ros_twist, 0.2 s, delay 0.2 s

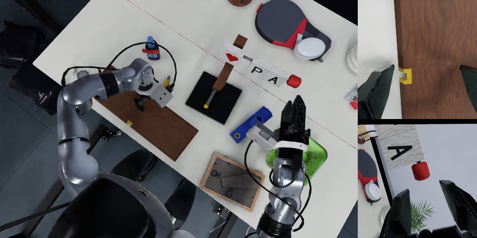R 412 -155 305, 89 45 0, 0 0 100, 38. L 273 179 22, -19 -18 -97, -98 2 19, 69. Camera 137 -44 833, 18 13 -98, 59 -81 0

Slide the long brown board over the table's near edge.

right_twist: {linear: {x: 0.000, y: 0.000, z: 0.000}, angular: {x: 0.00, y: 0.00, z: 0.00}}
right_gripper: {position: 0.039}
left_twist: {linear: {x: -0.075, y: 0.005, z: -0.001}, angular: {x: 0.01, y: -0.03, z: 0.00}}
left_gripper: {position: 0.070}
